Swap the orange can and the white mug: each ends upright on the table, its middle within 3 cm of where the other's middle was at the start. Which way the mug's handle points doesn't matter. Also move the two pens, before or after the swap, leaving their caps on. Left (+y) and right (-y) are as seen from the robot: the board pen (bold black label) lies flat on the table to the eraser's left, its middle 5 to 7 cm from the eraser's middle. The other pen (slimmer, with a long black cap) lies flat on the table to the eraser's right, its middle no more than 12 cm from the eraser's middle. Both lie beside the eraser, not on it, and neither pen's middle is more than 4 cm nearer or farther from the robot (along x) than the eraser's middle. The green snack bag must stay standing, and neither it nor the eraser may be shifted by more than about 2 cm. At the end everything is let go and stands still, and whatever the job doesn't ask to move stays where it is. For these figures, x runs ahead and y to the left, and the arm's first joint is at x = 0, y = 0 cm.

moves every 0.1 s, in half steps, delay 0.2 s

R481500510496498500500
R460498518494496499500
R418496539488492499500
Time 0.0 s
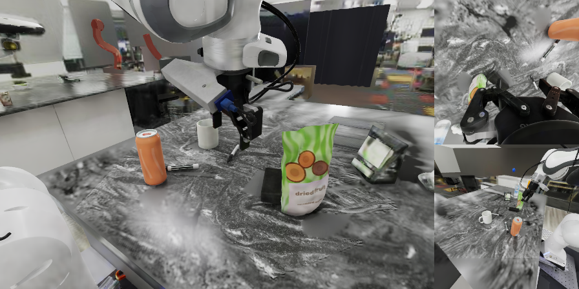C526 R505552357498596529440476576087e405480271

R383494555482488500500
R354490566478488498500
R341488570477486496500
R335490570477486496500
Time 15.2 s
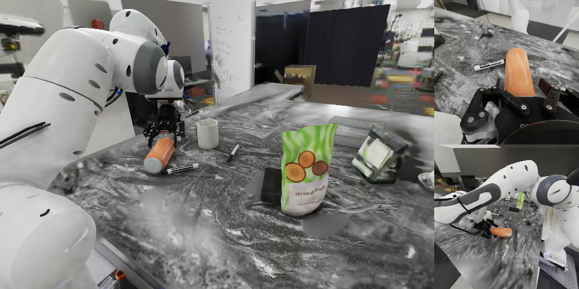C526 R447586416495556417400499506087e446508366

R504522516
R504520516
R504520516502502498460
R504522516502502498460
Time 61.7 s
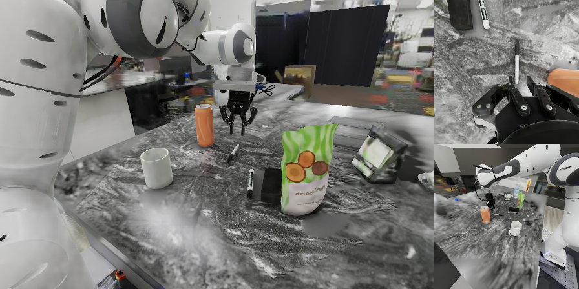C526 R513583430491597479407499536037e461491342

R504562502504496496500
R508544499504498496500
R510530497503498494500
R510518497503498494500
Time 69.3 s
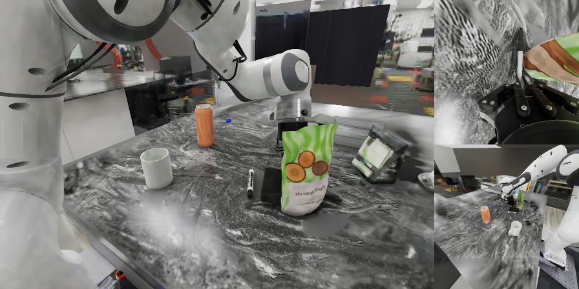C526 R546593366496589455450459424009e466485324

hold
hold
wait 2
R500502500500500502514
R500502500500500502510
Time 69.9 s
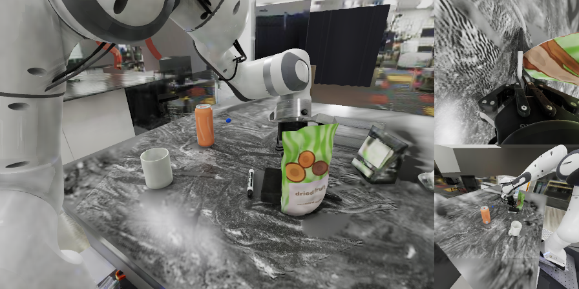C526 R546592366496589455450459424009e466485324

R500502500500500502510
hold
hold
hold
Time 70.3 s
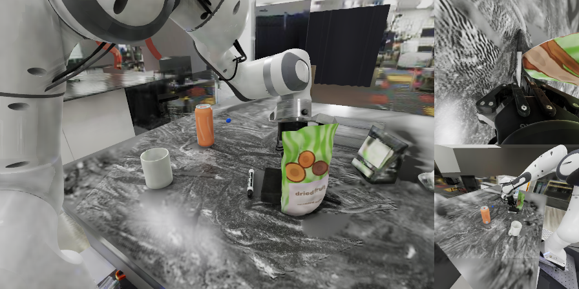C526 R546592366496589455449459424019e466485324

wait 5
R507476511
R514450521
R526402539
R534364555
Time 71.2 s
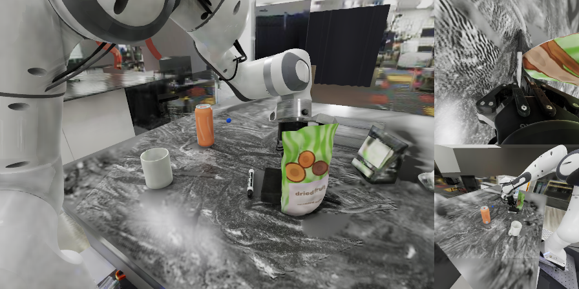C526 R547591366496589455449460424019e466485324

R534364559
R531380559
R519430544
R511470529
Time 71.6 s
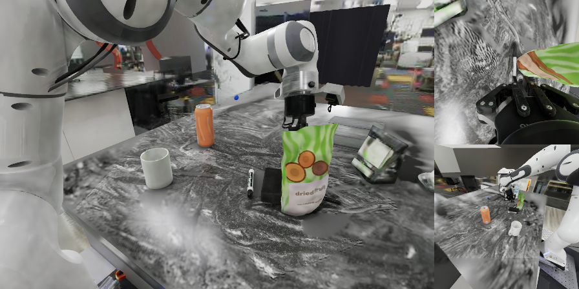C526 R552572372497590455449461424019e466486325

R504496518499500506500
R501504512499500506500
R497500510
R497494510
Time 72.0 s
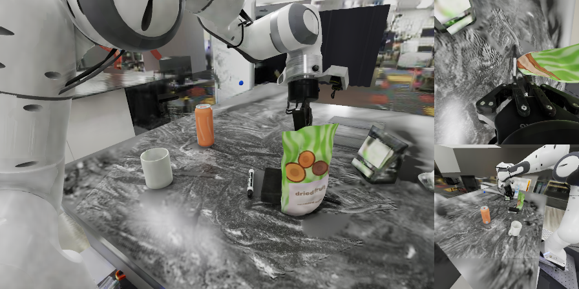C526 R554568374497590456449460424019e468488327

R497492508
R499494506
hold
hold
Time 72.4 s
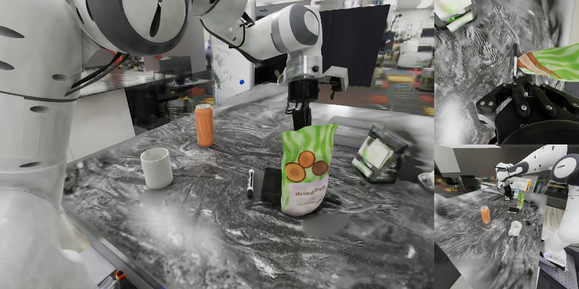C526 R553568376495589455450459424019e469489328

R502502496
hold
hold
hold
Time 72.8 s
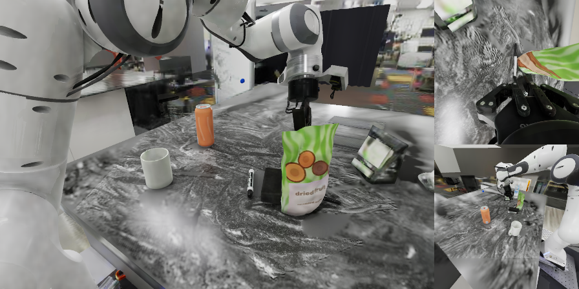C526 R553568376495589455450459424019e469489329

hold
hold
hold
hold
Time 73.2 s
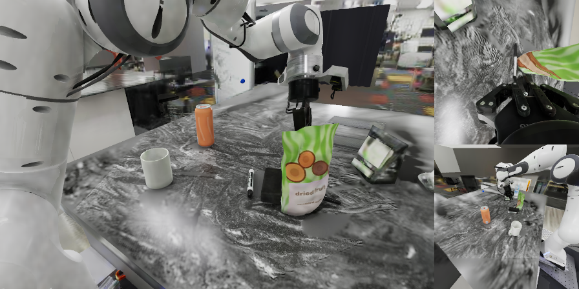C526 R553568376495589455450459424019e469489329

hold
hold
hold
hold
